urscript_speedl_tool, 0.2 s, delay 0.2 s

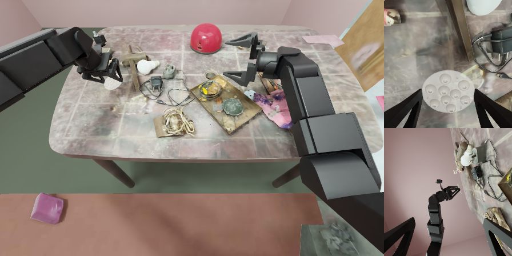R 111 354 445, -95 14 29, 6 96 -26, 92. L -286 441 448, 18 97 17, 98 -17 -8, 69. Base. Camera 532, 0 87 49, 100 0 0

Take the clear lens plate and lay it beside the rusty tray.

speedl(in_tool([-0.007, 0.000, 0.016, 0.01, -0.01, 0.02]), a=5) # right
rq_move(19) # right
speedl(in_tool([0.006, 0.085, 0.000, -0.28, 0.19, 0.09]), a=5) # left
rq_move(87) # left
set_base([0.000, 0.000, 0.00])
